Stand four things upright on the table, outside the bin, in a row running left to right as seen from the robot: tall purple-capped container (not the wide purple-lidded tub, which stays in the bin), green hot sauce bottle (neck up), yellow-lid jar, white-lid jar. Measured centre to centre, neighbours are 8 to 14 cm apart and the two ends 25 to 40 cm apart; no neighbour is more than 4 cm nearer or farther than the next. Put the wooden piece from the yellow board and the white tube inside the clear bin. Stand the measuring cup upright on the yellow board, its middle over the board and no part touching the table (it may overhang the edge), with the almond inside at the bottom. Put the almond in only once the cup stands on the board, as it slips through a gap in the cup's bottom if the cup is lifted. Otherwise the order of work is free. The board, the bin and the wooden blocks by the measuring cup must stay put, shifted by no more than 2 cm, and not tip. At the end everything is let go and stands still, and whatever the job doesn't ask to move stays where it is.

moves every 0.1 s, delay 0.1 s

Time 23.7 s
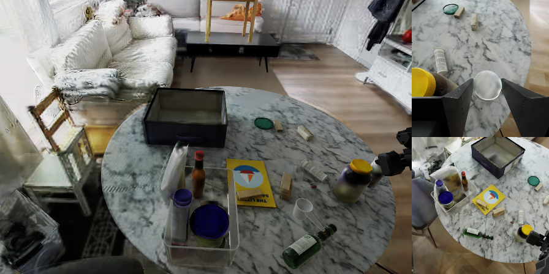C539 R637621379479572566595499531038

R500505500
R499511501
R500513501
R500513500
R501507500
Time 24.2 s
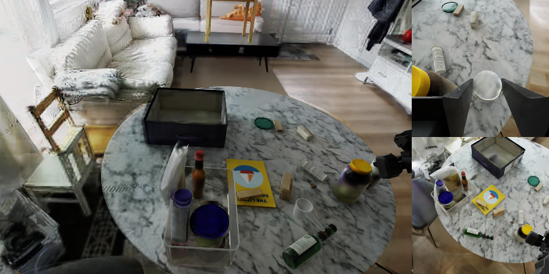C539 R637624379479572567595499531038

R500504499
hold
hold
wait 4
R499500500500500500519
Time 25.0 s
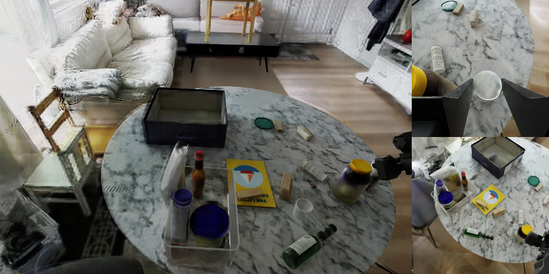C539 R637625379479571567595499531038

R500500500500500500519
R500500500500500500515
hold
R501490495
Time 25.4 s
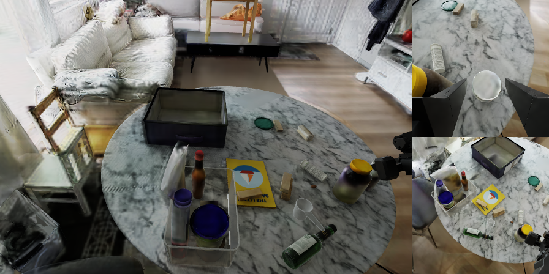C539 R637626379479571567595499531057

R503480490
R497477491498503504500
R488479493495504508500
R470476495490509515500
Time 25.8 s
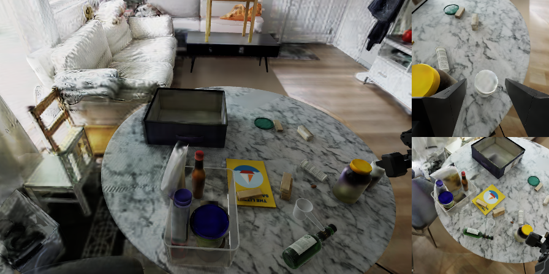C539 R636619376478572566595502530057

R458474495485513521500
R443474495480517525500
R436477496476520526500
R432489494475519523500
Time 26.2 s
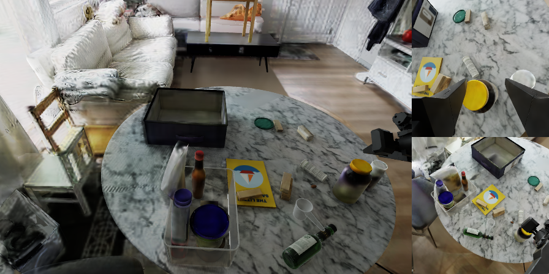C539 R618609374469579554594533506057

R430499492475519520500
R432514491475518516500
R434522491476519513500
R436527490474522511500
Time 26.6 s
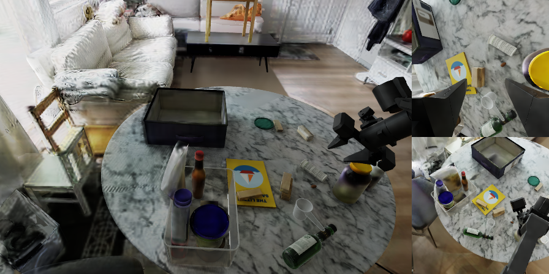C539 R590610371462586534580549467057

R436528491473525510500
R435526491473528508500
R436527491472530506500
R442525493475529503500
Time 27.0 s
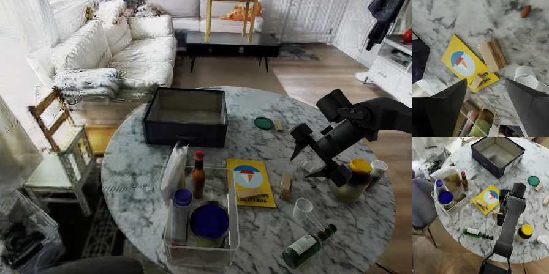C539 R564622367462591516556536425057

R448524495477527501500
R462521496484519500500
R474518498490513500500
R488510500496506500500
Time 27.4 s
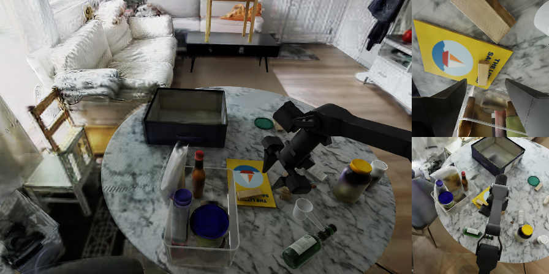C539 R545631364466594503527513405057

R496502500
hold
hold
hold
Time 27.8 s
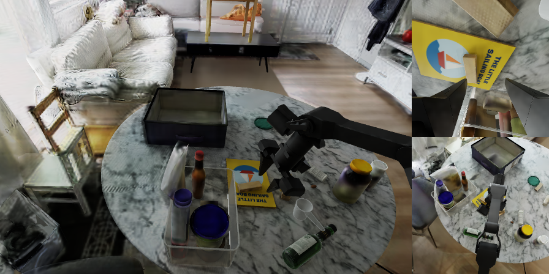C539 R543633364466594502524510403057

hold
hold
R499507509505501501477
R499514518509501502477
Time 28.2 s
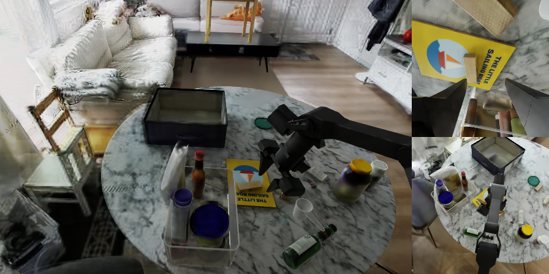C539 R543633364466594503524511404050

R497519520510501502490
R497522518508501502509
R495521511505501502500
R495520506
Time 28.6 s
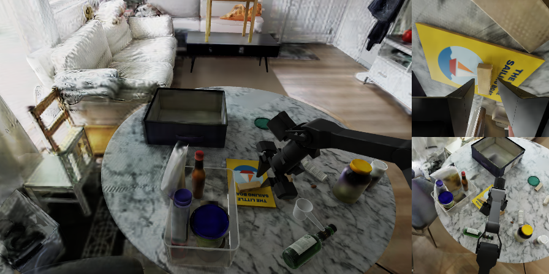C539 R543641371464592514522523405033

R497511502
R499504501
hold
hold
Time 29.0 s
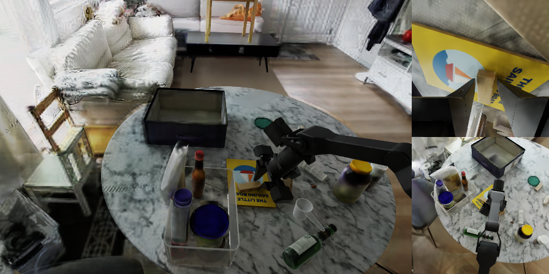C539 R542645372464592515522524406032

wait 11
R500499499500500500477
R500499500500500500477
R500499501501500500486
R500500500500500500488
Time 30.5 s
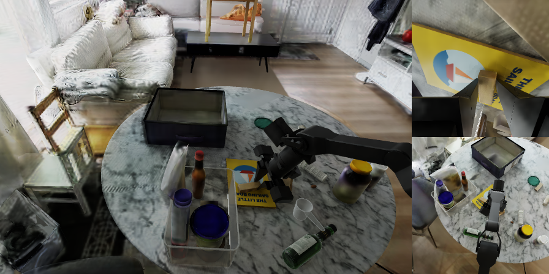C539 R542645372464592515522524406022

R500490500500500500488
R499479500501499500488
R498468494506490499490
R498464489512481498490
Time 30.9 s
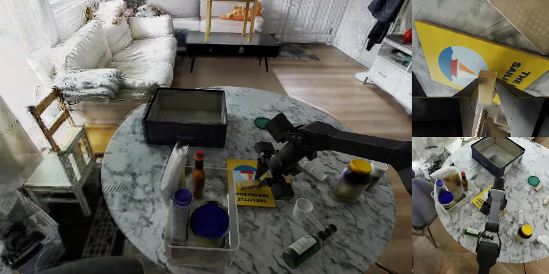C539 R542640372463592516523525406022

R495460482519468497490
R492457478524460497490
R489457478527458496490
R486459479528458495490
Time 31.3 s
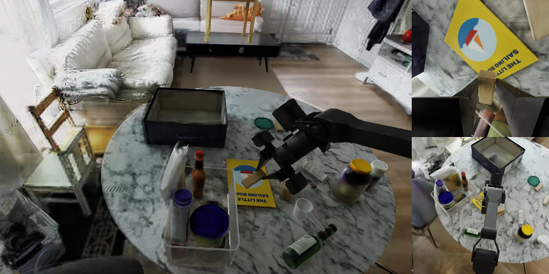C539 R539624365457588521561545435022

R481463479529458495490
R477466480530458496490
R470472481531459496490
R463477483532460496490
